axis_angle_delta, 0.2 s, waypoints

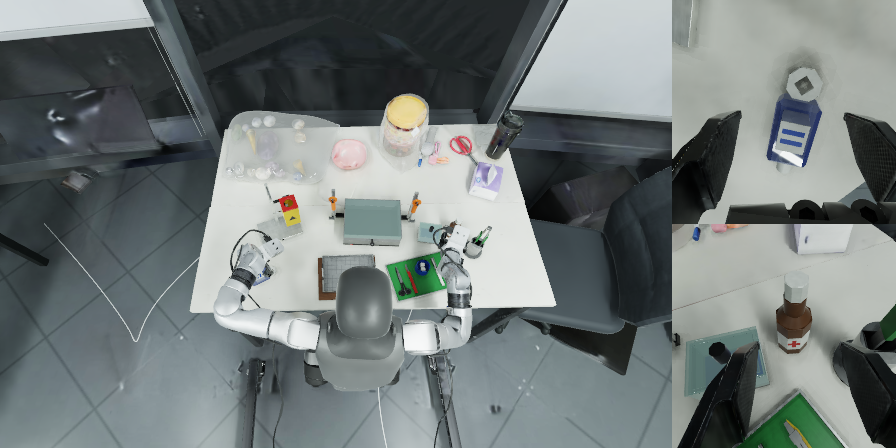R 366 -313 111, 82 -32 -47, -36 -93 0, 51. L 250 306 67, 19 -6 -98, -76 -64 -11, 66. Camera -173 44 1160, 47 3 -88, 5 -100 -1

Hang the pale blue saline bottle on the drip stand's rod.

right position: 0.1 0.0 0.0; rotation: 0.78 0.13 0.61 0.2; gripper: 5.1
left position: -0.9 1.2 -0.4; rotation: 0.33 0.78 -0.54 6.2; gripper: 6.5
